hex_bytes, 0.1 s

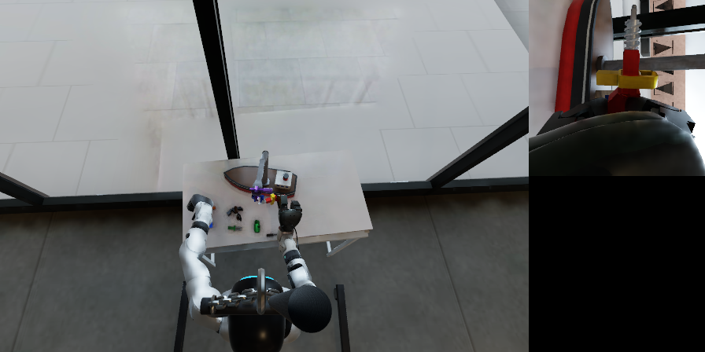R 72 984 362, -36 26 89, 1 -96 28, 16, tips -28 74 130, -23 92 128, -57 44 58. L -264 1078 304, -32 81 -49, 11 54 83, 25, tips 23 62 121, 23 91 126, 50 34 46. Camera 1100, 1 91 42, 100 -1 0

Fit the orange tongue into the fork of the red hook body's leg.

800800800800800800FFF8008008008008008008008008008068038078037F77F4E927F981C7F97F87E67F8800800800
